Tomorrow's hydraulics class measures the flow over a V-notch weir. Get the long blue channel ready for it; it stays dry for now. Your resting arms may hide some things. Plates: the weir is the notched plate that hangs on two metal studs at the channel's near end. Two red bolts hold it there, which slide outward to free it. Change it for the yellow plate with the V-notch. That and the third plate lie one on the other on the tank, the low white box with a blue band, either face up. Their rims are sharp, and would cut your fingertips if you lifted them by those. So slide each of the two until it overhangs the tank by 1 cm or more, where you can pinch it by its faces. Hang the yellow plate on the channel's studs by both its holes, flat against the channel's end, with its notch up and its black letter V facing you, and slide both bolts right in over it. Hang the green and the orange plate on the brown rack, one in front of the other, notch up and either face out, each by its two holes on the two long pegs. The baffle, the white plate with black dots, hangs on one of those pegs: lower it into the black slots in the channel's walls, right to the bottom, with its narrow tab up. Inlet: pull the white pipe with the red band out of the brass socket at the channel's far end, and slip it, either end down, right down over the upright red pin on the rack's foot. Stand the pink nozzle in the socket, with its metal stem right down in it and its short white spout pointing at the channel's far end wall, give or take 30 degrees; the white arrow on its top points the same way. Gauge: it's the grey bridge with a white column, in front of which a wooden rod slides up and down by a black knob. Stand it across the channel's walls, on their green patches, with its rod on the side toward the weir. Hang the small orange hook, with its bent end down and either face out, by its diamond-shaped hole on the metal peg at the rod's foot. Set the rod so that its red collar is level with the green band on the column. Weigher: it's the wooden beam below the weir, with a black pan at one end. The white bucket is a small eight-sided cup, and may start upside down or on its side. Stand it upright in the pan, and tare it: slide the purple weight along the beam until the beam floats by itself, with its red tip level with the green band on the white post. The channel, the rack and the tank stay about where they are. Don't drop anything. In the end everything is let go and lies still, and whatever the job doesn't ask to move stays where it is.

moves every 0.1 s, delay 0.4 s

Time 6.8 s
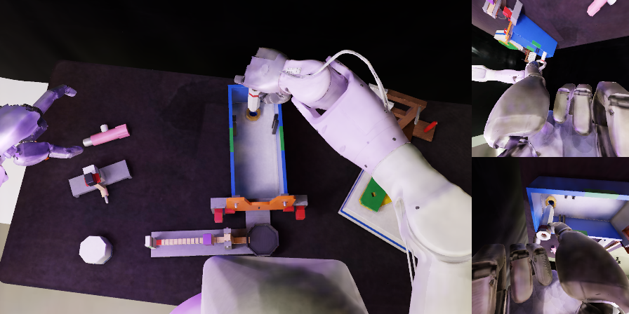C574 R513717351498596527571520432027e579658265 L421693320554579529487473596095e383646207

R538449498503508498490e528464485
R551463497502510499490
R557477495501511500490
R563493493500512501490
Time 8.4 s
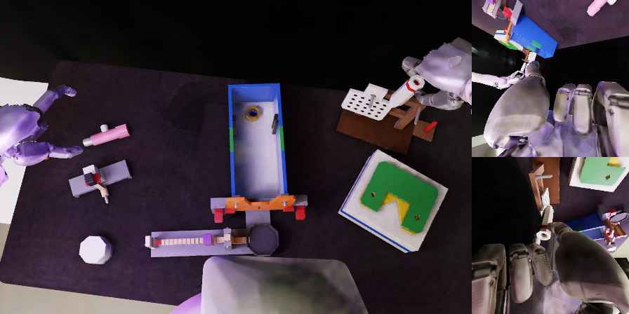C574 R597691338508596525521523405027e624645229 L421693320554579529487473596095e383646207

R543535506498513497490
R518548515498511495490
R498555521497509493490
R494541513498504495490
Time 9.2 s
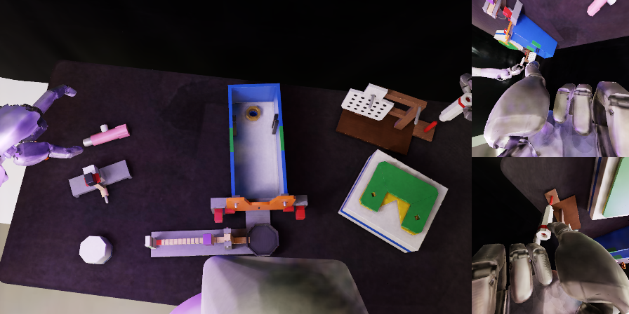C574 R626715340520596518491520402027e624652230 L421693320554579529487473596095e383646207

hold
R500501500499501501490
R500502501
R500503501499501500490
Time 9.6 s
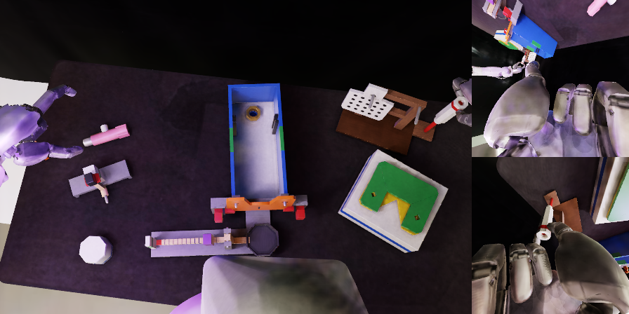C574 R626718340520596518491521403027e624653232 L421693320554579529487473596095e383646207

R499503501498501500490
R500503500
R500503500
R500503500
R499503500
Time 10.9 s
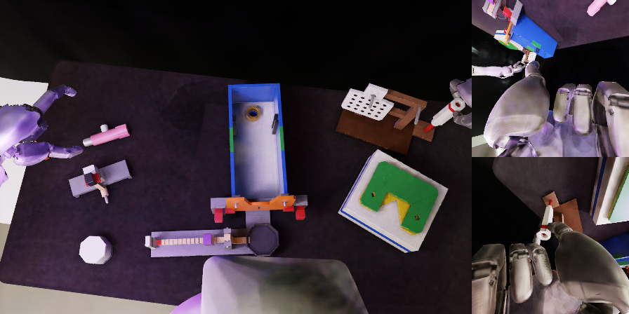C574 R626722341520597516489518402027e623654233 L421693320554579529487473596095e383646207

R500510500
R500519500
R500523500
R500523500
R500517500
R500512500
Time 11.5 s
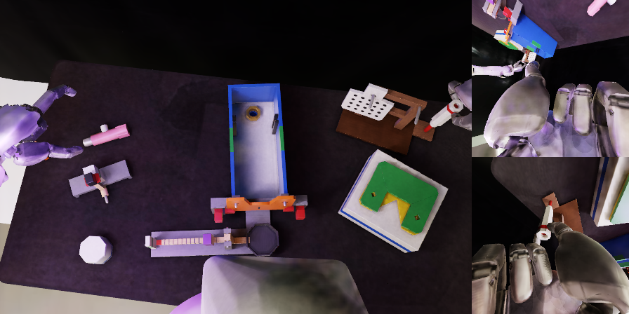C574 R626726341520597516489518402027e622656234 L421693320554579529487473596095e383646207

R499508500
R499506500
R500503500
hold
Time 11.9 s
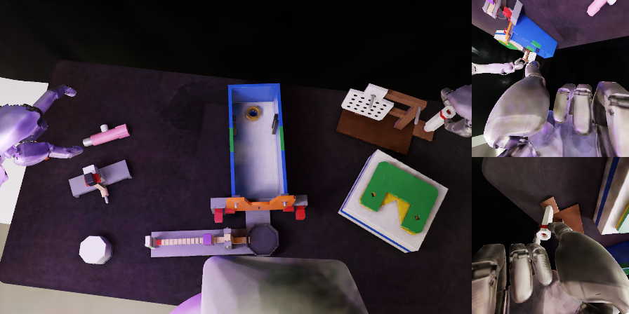C574 R626733341520597516489518402027e621659236 L421693320554579529487473596095e383646207

hold
hold
R500501499500500500522
R500501499500500500522
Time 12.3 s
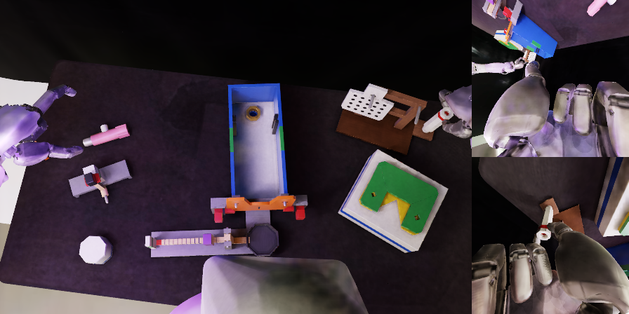C574 R626734341520597516489518402027e620659236 L421693320554579529487473596095e383646207

R500501500500500500515
hold
hold
hold
R498492499 L497497497499503513460
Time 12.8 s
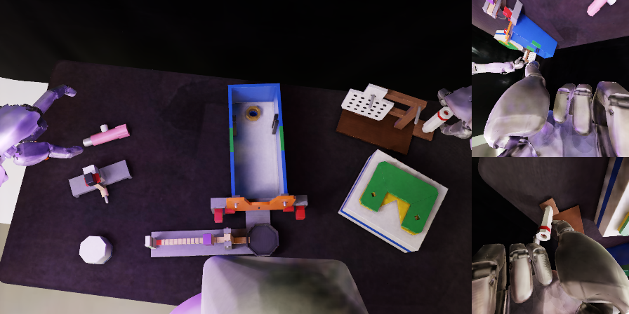C574 R626735341520597516489518402044e620660236 L421693320554579529487473596095e383646207

R497484499 L494495494499506526460
R497478498500500501500 L495497497499506530474
R495475496500500503500 L497501500498507530493
R486469481503499512500 L505516512496509528500
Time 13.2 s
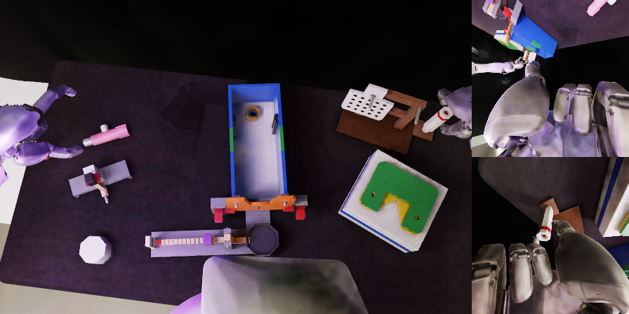C574 R626734341519597516489518402044e621659236 L420693319548583528491473596071e383646207

R478465467505498521500 L512530524494509526500
R479463461505498524500 L518539531492510524500
R478463461505498524500 L520543534491510523500
R478463461505498524500 L521546532491507522500
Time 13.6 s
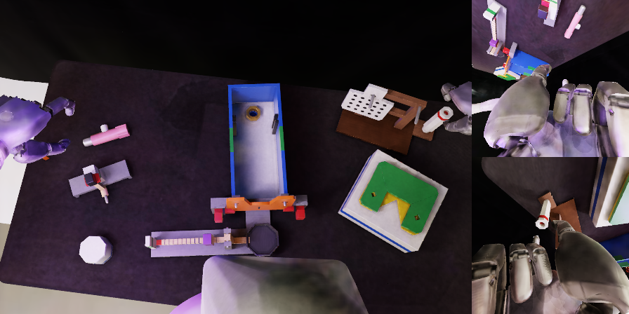C574 R621723337511598518489519403044e625656228 L419695320509597523514476596044e384647212

R477463462506498524500 L520547531492504522500
R477464462506499524500 L516551524495495522500
R478464461505498524500 L513554518498487522500
R488479478503499513500 L510556512499482522500
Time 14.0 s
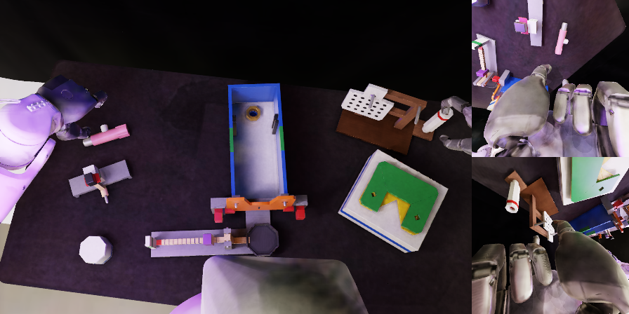C574 R610707321475593526485523404044e632657208 L426713333476596513531495595044e390651234

R498495495501500503500 L510556509500479522500
L510556508500478521500
L511555508501479521500
L509532504500489512500
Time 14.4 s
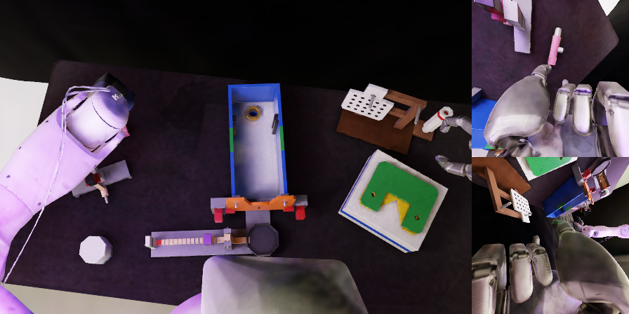C574 R601694308449580533479525406044e634660193 L430736342444583502514506599044e406662254

L508509499499498502500
hold
hold
hold
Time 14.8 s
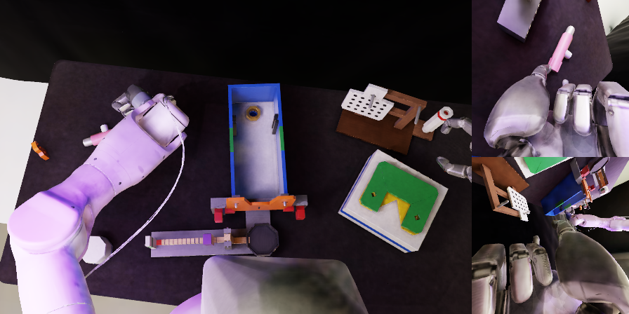C574 R601694308449580533479526406044e634660192 L434756344426566486485504599044e426676265

hold
L496503497505500502500
L491506494509500504500
L490508493506500502500
L491508493503500501500
L493506497
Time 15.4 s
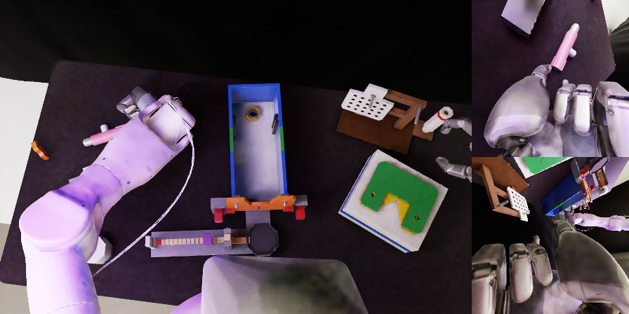C574 R601694308449579533479526406044e634660192 L433756344425565488485501599044e428679264

L493507496
L496503498
hold
hold
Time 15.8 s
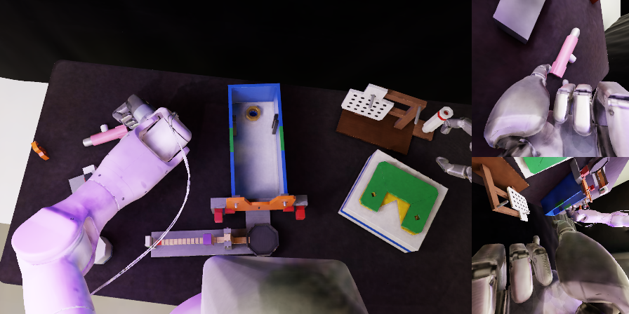C574 R601694308449579533479526406044e634660192 L429759342424564492485494599044e424685260

hold
hold
L500500501500500500468
L500500501500500500468
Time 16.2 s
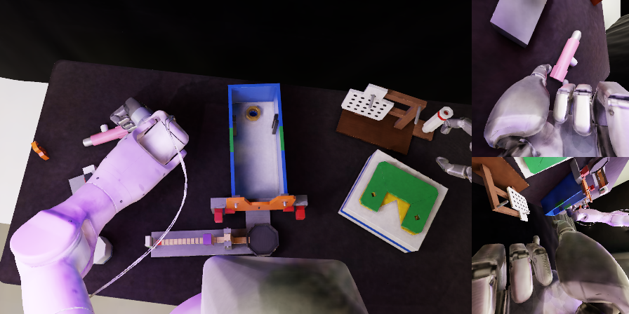C574 R601694308449579533479526406044e634660192 L428760341424564492485494599044e424685259

L501500500500500500488
L501500500500500500488
L500500500500500500488
hold
hold
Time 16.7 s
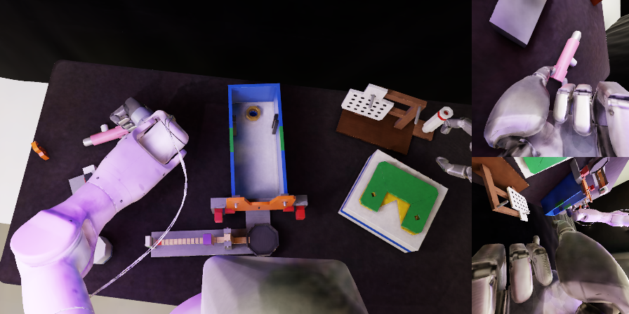C574 R601694308449579533479526406044e634660192 L428760341424564492485494599026e423685259

L501490500
L501479500
L507467502502501495490
L514461502503502490490
L527456503505504482490
L538453504507506475490
L542452504508507473490
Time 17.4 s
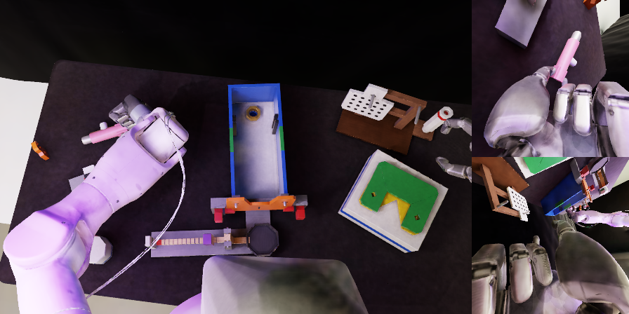C574 R601694308449579533479526406044e634660192 L430752341426567493486494599026e419682258

L542453504508507473490
L543453504508507472490
L543452504508507472490
L543454505508506472490
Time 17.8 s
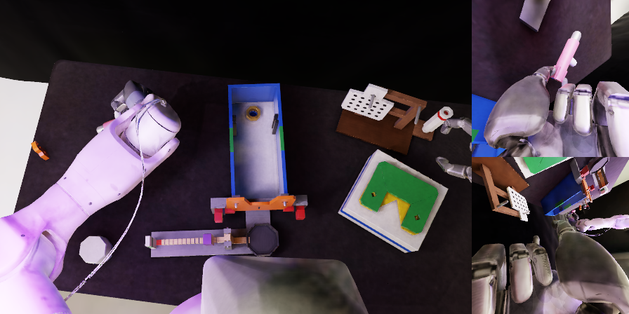C574 R601694308449579533479526406044e634660192 L445732342452588504491490599026e410676254

L544455505508506472490e498505495
L552467506507505472490e507514501
L559481508505503471490
L562494511503501472490
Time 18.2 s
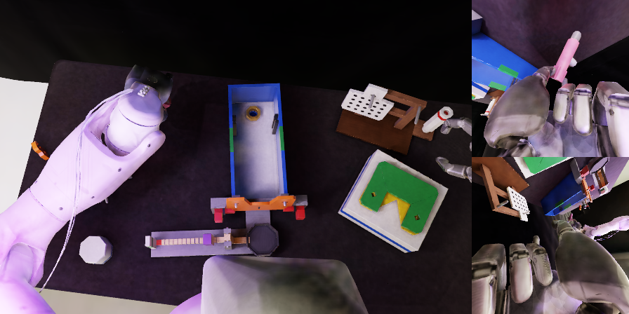C574 R601694308449579533479526406044e634660192 L465712343494598517495483598026e406674251

L564503512501500474490
L566507511500499475490
L565507511501499474490
L538504506501500485490
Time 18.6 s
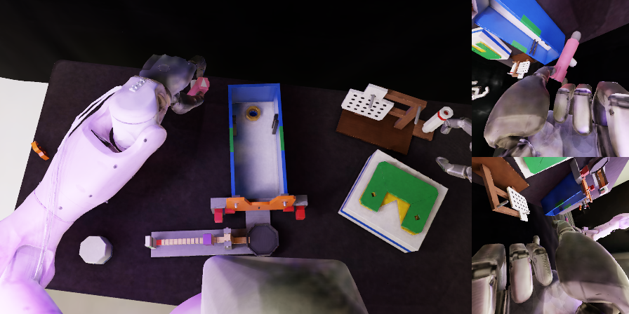C574 R601694308449579533479526406044e634660192 L488702346536591523491479597026e411680252

L511501501500500496490e504499503
Le498495502
hold
hold
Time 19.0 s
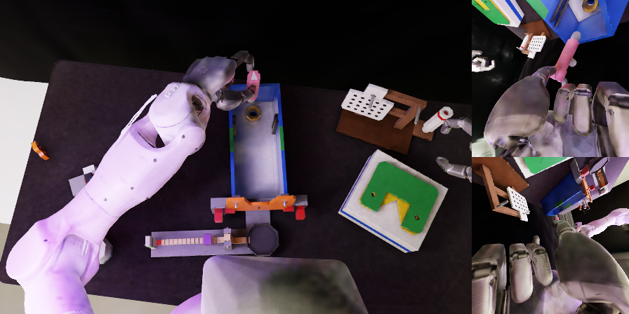C574 R601694308449579533479526406044e634660192 L512705349562575523484484597026e423689256

hold
L499517500499502501490
L499535500498504502490
L500541499498505503490
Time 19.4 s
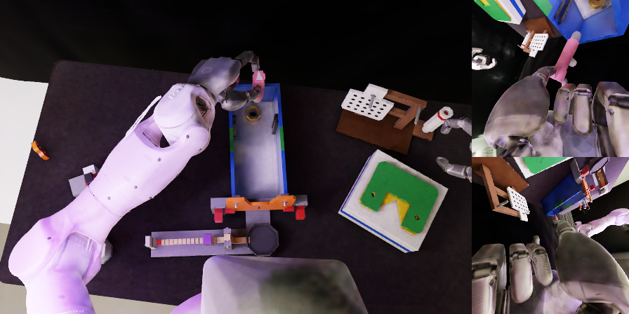C574 R601694308449579533479526406044e634660192 L512705349562575523484484597026e424689256

L500540500498504503490
L500530502
L501521504
L501510503
L501502501
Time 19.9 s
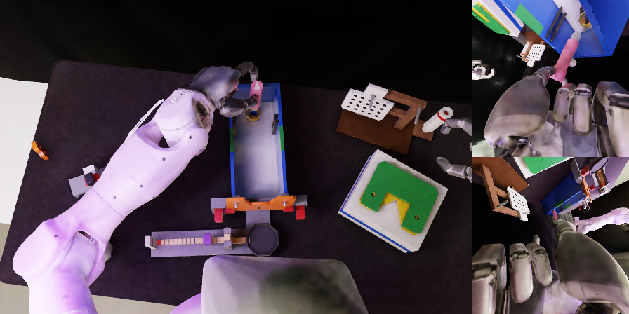C574 R601694308449579533479526406044e634660192 L511721350560578517490486598026e425691256

hold
hold
hold
L501501500
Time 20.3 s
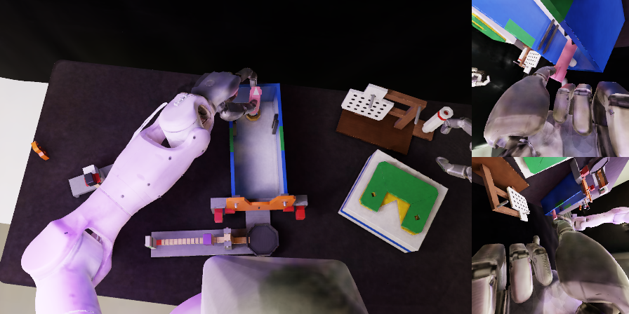C574 R601694308449579533479526406044e634660192 L511726351560578517490486599026e427692256

L501502501
L500502501
L500502501500501499490
L501502501
L501501501
L501502500
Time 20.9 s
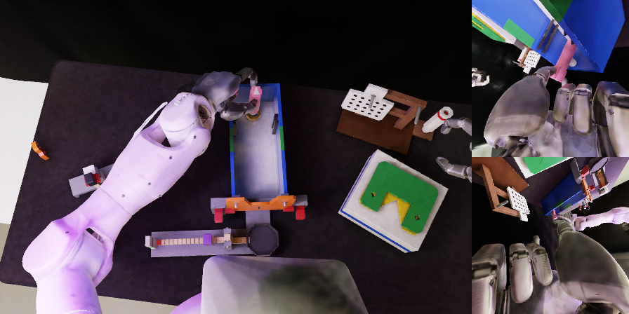C574 R601694308449579533479526406044e634660192 L511726351560578517491486599026e428692256

L500503500
L500503500
L500503500
L501503500
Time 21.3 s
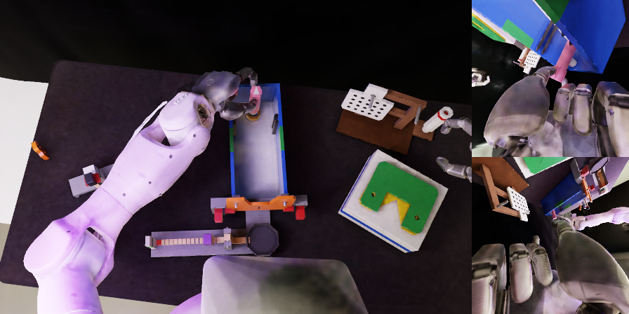C574 R601694308449579533479526406044e634660192 L512727352561577516491486599026e428692256

L500503500
L500503500
L500503499
L501503499
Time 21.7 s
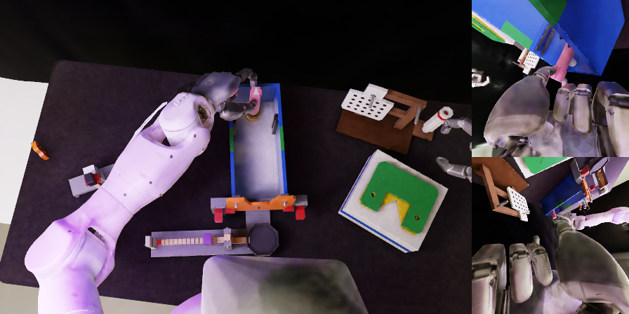C574 R601694308449579533479526406044e634660192 L512728352561577516491486599026e428692256

L501503500
L500503500
L500503500
L500503500
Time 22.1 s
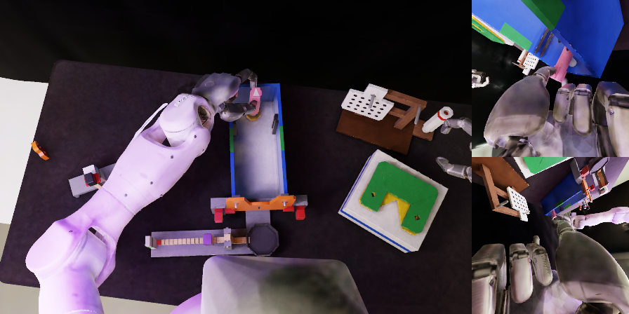C574 R601694308449579533479526406044e634660192 L512729352561577516491486599026e429693256

L500503500
L500503499
L500504499
L500504500
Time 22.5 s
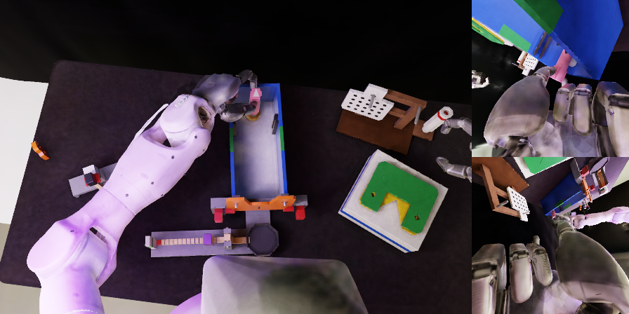C574 R601694308449579533479526406044e634660192 L512731352561577516491486599026e429693256

L500503500
L500503500
L500503500
L500503500
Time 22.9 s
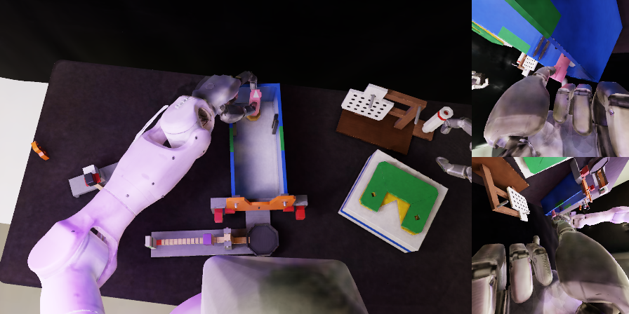C574 R601694308449579533479526406044e634660192 L511732352561577516491486599026e429693256

L500504499
L500504499
L500503500
L500503500
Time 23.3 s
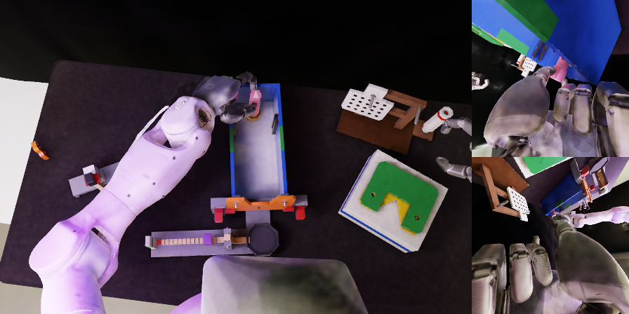C574 R601694308449579533479526406045e634660192 L511733352561577516491486599026e430693256

L500500500
hold
hold
hold
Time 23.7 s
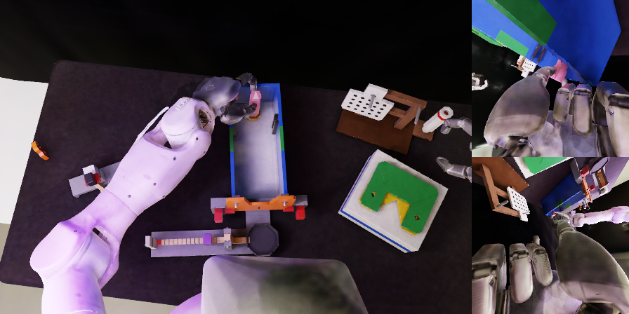C574 R601694308449579533479526406045e634660192 L512734352562577516491486599026e430694256

hold
L500501500500500500521
L500500500500500500521
L500500500500500500514
hold
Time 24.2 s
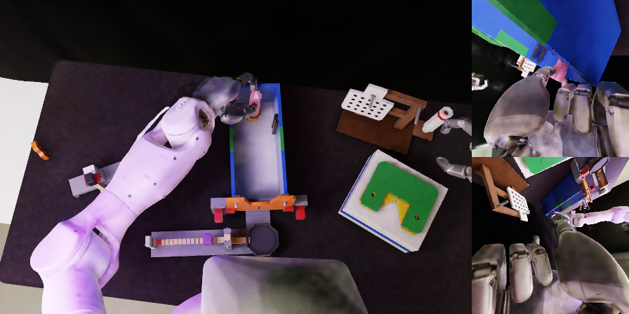C574 R601694308449579533479526406045e634660192 L512734352561577516491486599026e430694256

hold
hold
hold
R490510521497503500479 L494494500
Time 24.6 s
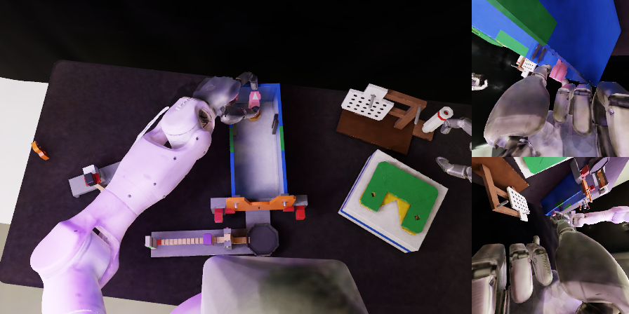C574 R601694308449579533479526406045e634660193 L512734352561577516491486599041e430694256

R480520542493507499479 L489487499
R474524550492507499491 L481482497
R474525550492506499500 L476480495
R473525549492506499500 L461480487501499501500
R473524549492507499500 L449479480502499501500
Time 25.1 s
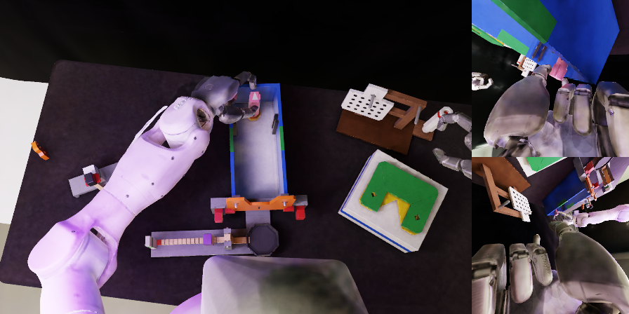C574 R598698317451581531474521406023e633658202 L509731352561577516491486599041e427693255

R473524550492507499500 L443479478502498502500
R473524550492507499500 L444479477502499502500
R483514528495503500500 L444479477502499502500e459468469
R493504506 L444479478502498502500e463463468
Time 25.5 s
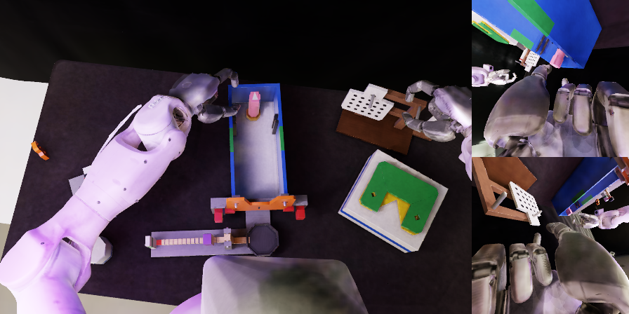C574 R589709339454585526464510407023e626656225 L494722347561577518491484598041e414688249

L444478478503498502500
L445478477503499502500
L444479477502499502500
L444478477502499502500
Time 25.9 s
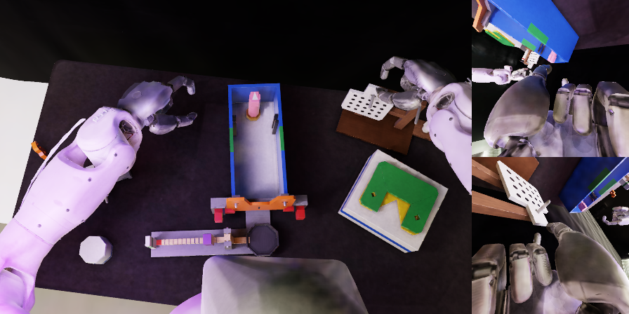C574 R583715351456587523459503409023e617657241 L470713338559578521489481598041e397676236

L445478477502499502500
L445478477502498502500
L445478477502498502500
L445478477502499502500
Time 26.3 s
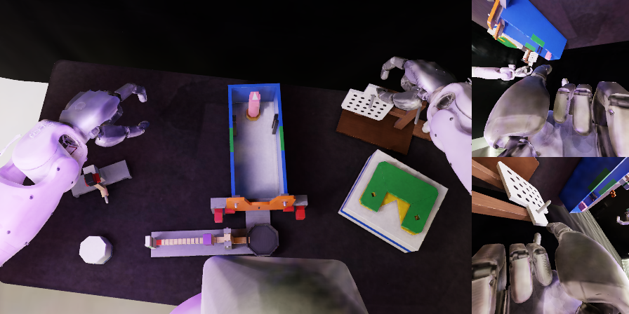C574 R583715351456587523459503409023e617657241 L446703329557578525489477597042e386659222

L468487487
L491497497
hold
hold
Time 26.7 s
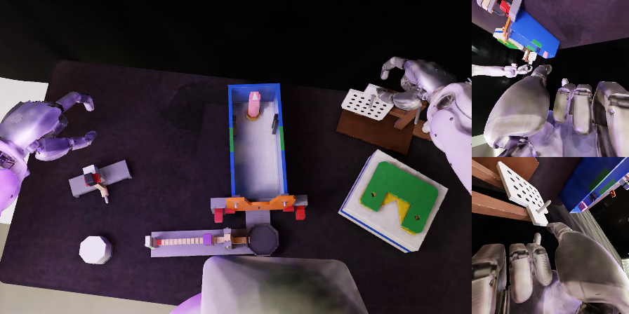C574 R583715351456587523459503409023e617657241 L423694321555579528487474596042e384642212

hold
R497505501
R493511501
R492512501
R494511501
R495510502
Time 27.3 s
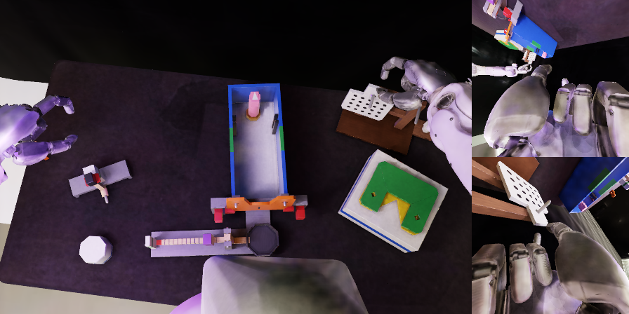C574 R582716351456587523459503409023e617658241 L420693320554579529487474596042e384638210

R495509502
R497505501
hold
hold
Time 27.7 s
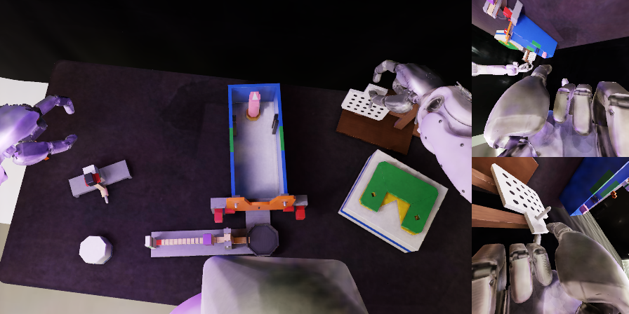C574 R579720352456587522459503409023e616659242 L420693320554579529487474596042e384638210

hold
R500500500500500499476
R500500500500500499476
hold
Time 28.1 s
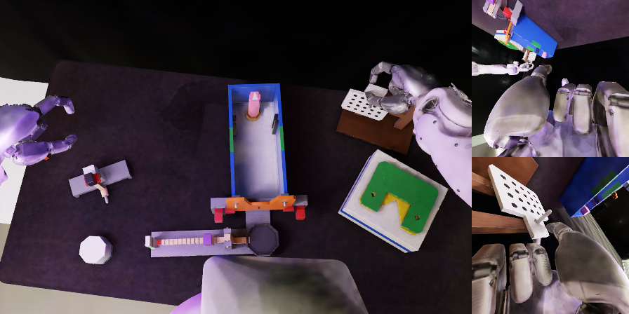C574 R579722352456587522459503409023e615660243 L420693320554579529487474596042e384638210

hold
hold
hold
R499499498
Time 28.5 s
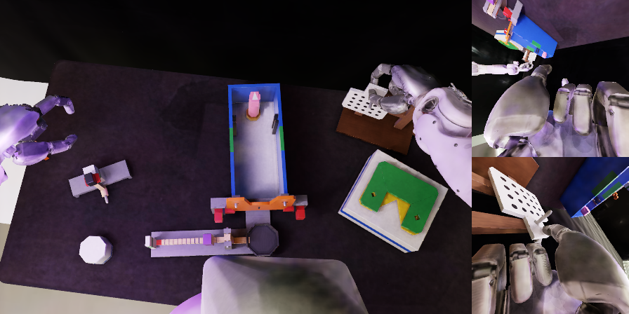C574 R579722352456587522459503409006e615660243 L420693320554579529487474596042e384638210

R498497495
R497497490
R496499487
R496499486
R496499486
R496498485
